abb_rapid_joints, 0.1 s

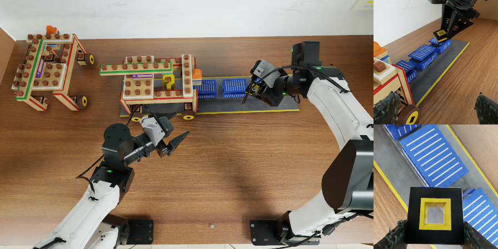R joints -2 106 81 -41 -23 -54, 434 -197 130, 38 37 -85, 81 -57 12, 44. L joints -14 66 21 30 41 13, 288 66 192, 56 -81 -20, -83 -56 -6, 65. Camera 60 36 785, 36 1 -93, 0 -100 -1
T_ROB_R: MoveAbsJ [-2.3,105.8,80.8,-41.2,-22.8,-53.9], vmax, fine, tool0;
T_ROB_R: g_MoveTo 44.0;
T_ROB_L: MoveAbsJ [-14.3,66.0,21.1,29.7,40.8,13.3], vmax, fine, tool0;
T_ROB_L: g_MoveTo 65.4;

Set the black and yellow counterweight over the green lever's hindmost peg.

T_ROB_R: MoveAbsJ [2.5,97.8,76.2,-45.4,-28.7,-68.1], vmax, fine, tool0;
T_ROB_R: g_MoveTo 0.0;
T_ROB_L: MoveAbsJ [-12.8,71.5,14.4,43.4,50.6,21.5], vmax, fine, tool0;
T_ROB_L: g_MoveTo 65.5;
